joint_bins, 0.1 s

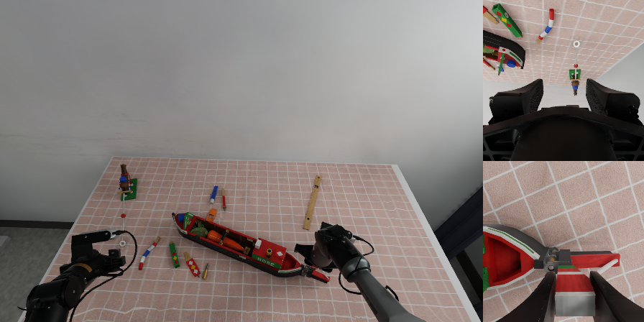R joints 14 85 -59 -8 59 39, 289 -250 123, 17 -7 -98, -36 -93 0, 24. L joints 15 51 -41 -5 41 5, 253 344 217, 67 13 -73, -18 98 0, 58. Camera -43 -37 890, 70 2 -71, 3 -100 0

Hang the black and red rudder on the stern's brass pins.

128 129 130 128 125 129 0 128 128 128 128 128 128 151
